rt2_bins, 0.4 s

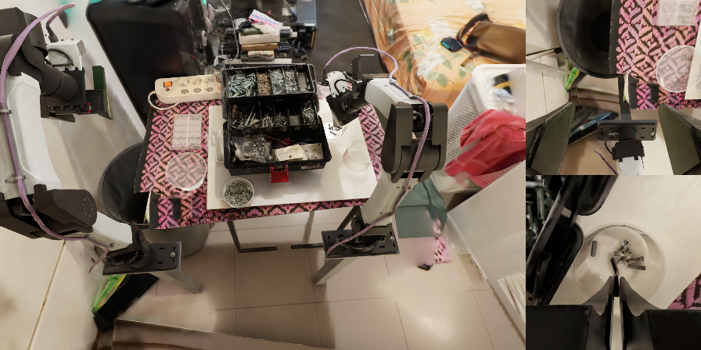R 378 -296 52, 40 28 -88, 54 -84 -2, 5. L 269 352 287, 46 -1 -89, -1 -100 1, 87. Camera -199 -20 836, 46 -3 -89, -7 -100 -1

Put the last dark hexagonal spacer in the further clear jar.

0 128 128 128 129 128 129 206 128 128 128 128 128 128 0
